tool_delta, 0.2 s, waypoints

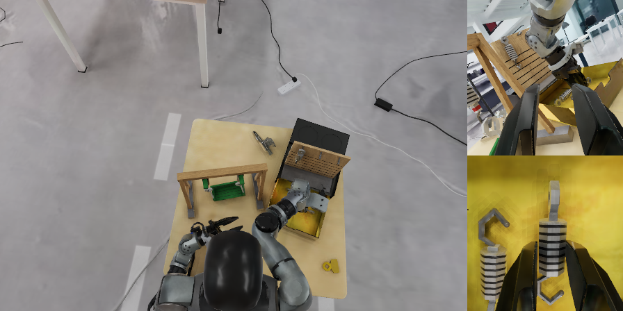R 266 1047 273, 24 96 -11, -36 -1 -93, 20. L 33 938 193, 91 -24 33, 41 49 -77, 26. Camera 1073, 2 91 42, 100 -2 0

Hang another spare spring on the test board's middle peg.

R505500484500501500480 L500500500500500500501
